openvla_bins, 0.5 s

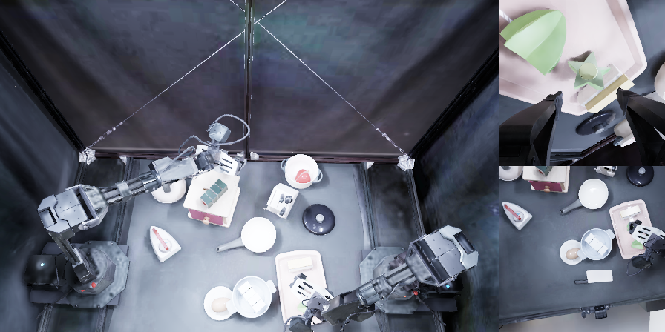R 174 360 1154, -15 -2 99, -82 -56 -14, 57. L -47 -29 1198, 53 -17 83, -82 -37 44, 66. Camera 1242, 2 -45 -89

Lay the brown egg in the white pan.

97 127 103 107 141 149 217 128 128 128 128 128 128 255
